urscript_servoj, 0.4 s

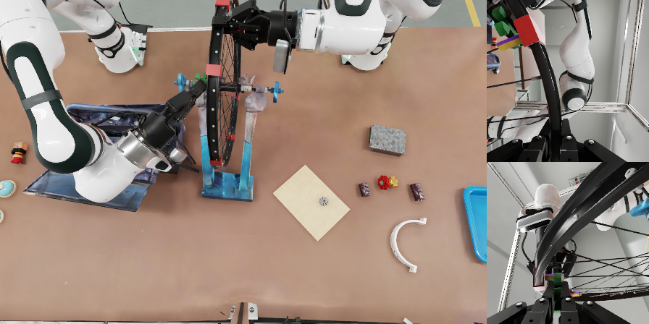R joints 4 34 18 -84 80 68 -8, 456 -85 484, -68 71 19, -33 -6 -94, 10. L joints -53 -11 7 -126 -107 126 30, 333 -40 546, -11 -99 -1, 1 -1 100, 13. Camera 842 25 1062, -33 -2 -94, 0 100 -1
servoj([0.0624, 0.5983, 0.3184, -1.4701, 1.4011, 1.1844, -0.1406]) # right
rq_move(227) # right
servoj([-0.9315, -0.1864, 0.1261, -2.1940, -1.8679, 2.1921, 0.5266]) # left
rq_move(218) # left

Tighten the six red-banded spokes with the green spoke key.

servoj([0.0669, 0.6024, 0.3176, -1.4647, 1.4091, 1.1845, -0.1404]) # right
rq_move(255) # right
servoj([-0.9266, -0.1965, 0.1314, -2.2051, -1.8625, 2.1921, 0.5159]) # left
rq_move(254) # left
